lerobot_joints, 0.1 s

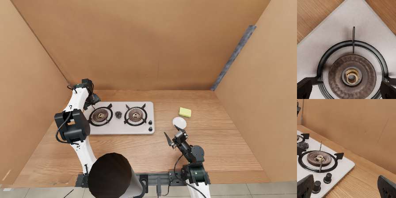R joints 3 2 1 1 -29 -15, 219 -160 209, 86 52 1, 50 -83 27, 72. L joints 14 120 109 -62 -12 -33, 451 394 157, 23 27 -94, 74 -67 -1, 80. Camera -67 -14 834, 65 -2 -76, -2 -100 1
{"right_j1.pos": 3.0, "right_j2.pos": 1.8, "right_j3.pos": 1.3, "right_j4.pos": 1.1, "right_j5.pos": -29.0, "right_j6.pos": -15.2, "right_grip.pos": 79, "left_j1.pos": 13.8, "left_j2.pos": 120.1, "left_j3.pos": 109.0, "left_j4.pos": -62.4, "left_j5.pos": -12.5, "left_j6.pos": -32.6, "left_grip.pos": 87}

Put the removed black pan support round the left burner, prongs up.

{"right_j1.pos": 3.0, "right_j2.pos": 1.8, "right_j3.pos": 1.3, "right_j4.pos": 1.1, "right_j5.pos": -29.0, "right_j6.pos": -15.2, "right_grip.pos": 79, "left_j1.pos": 12.9, "left_j2.pos": 117.9, "left_j3.pos": 108.8, "left_j4.pos": -62.8, "left_j5.pos": -13.9, "left_j6.pos": -33.5, "left_grip.pos": 87}
